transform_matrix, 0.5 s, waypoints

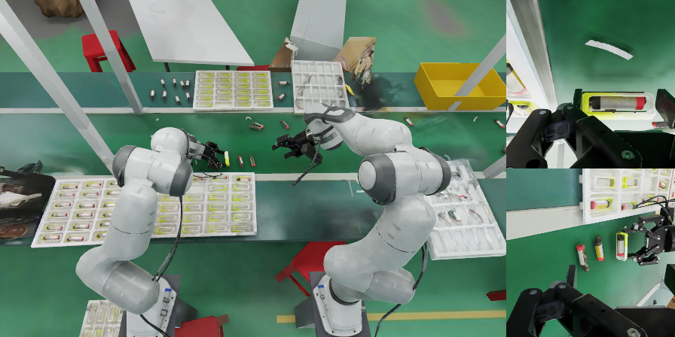R 559 -155 172, 1 74 -68, 0 68 74, 88. L 622 99 27, 10 -73 -67, 99 14 0, 75. Camera -164 -5 1203, 53 -3 -85, -2 -100 2
right matrix: -1.000 0.001 0.006 0.559 0.006 0.677 0.736 -0.155 -0.004 0.736 -0.677 0.172; gripper: 0.088
left matrix: -0.090 0.991 0.103 0.622 0.665 0.137 -0.734 0.099 -0.741 0.002 -0.671 0.027; gripper: 0.075

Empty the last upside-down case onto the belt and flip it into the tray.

right matrix: -1.000 0.006 0.004 0.556 0.007 0.702 0.713 -0.163 0.002 0.713 -0.702 0.172; gripper: 0.087
left matrix: -0.224 0.973 0.055 0.622 0.944 0.230 -0.238 0.102 -0.245 -0.001 -0.970 0.030; gripper: 0.034
